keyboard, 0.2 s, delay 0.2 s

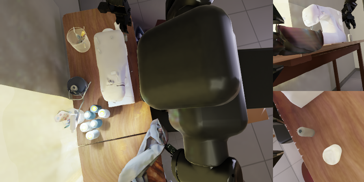R -53 815 518, 21 98 -8, 34 0 94, 49. L 184 928 -199, -71 2 70, -10 99 -13, 75. Camera 942, 0 99 15, 100 0 0

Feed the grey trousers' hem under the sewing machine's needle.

L> x54
